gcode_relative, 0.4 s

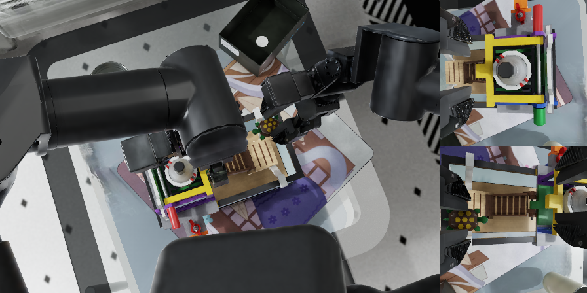R 344 -163 171, 0 46 -89, 100 1 0, 25. L 312 -32 213, -1 -2 -100, 100 -1 -1, 41. Camera 130 16 1174, 20 -7 -98, -33 -94 0

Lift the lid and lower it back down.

T1 G91 G1 X0.0 Y0.0 Z0.0 A0.0 B0.0 C0.0 S0.0
T2 G91 G1 X-0.6 Y0.1 Z-13.6 A-0.1 B0.0 C0.1 S41.8
